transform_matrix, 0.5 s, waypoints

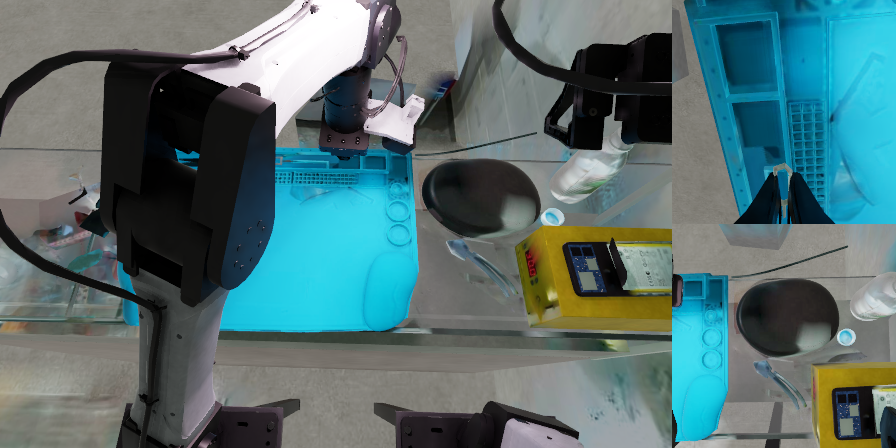R 275 -225 303, 46 1 -89, -1 -100 -2, 98. L 409 -1 67, 5 -1 -100, -100 8 -5, 7. Camera 64 5 550, 41 1 -91, 3 -100 0
right matrix: 0.887 -0.014 0.462 0.275 -0.022 -1.000 0.013 -0.225 0.461 -0.021 -0.887 0.303; gripper: 0.098
left matrix: -0.079 -0.996 0.051 0.409 -0.997 0.079 -0.010 -0.001 0.006 -0.052 -0.999 0.067; gripper: 0.007

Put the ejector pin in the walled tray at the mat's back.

left matrix: -0.010 -1.000 0.001 0.424 -1.000 0.010 0.012 -0.011 -0.012 -0.001 -1.000 0.035; gripper: 0.001
